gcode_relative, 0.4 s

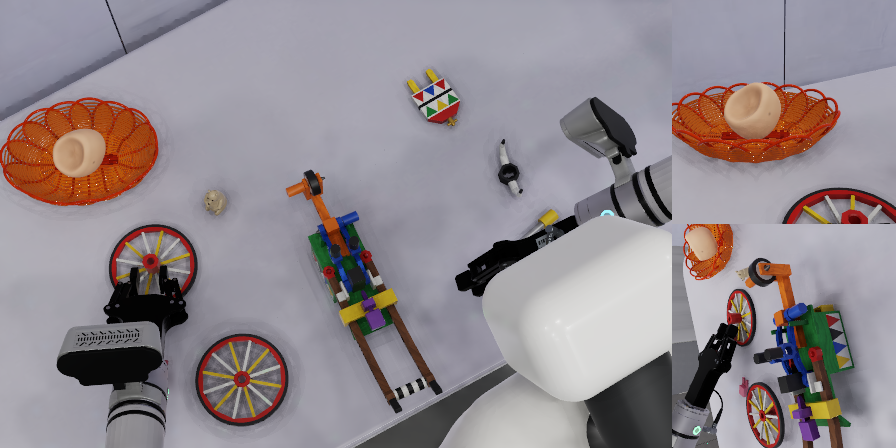R 203 -69 110, 20 78 -59, -28 -53 -80, 25. L 420 223 29, 77 -40 -50, -47 -88 -1, 26. Camera 14 224 1205, 28 -17 -94, -53 -85 0

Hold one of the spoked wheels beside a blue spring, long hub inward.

T1 G91 G1 X0.0 Y0.0 Z0.0 A0.0 B0.0 C0.0 S25.3
T2 G91 G1 X8.0 Y-4.0 Z-7.5 A0.0 B0.2 C0.1 S27.2
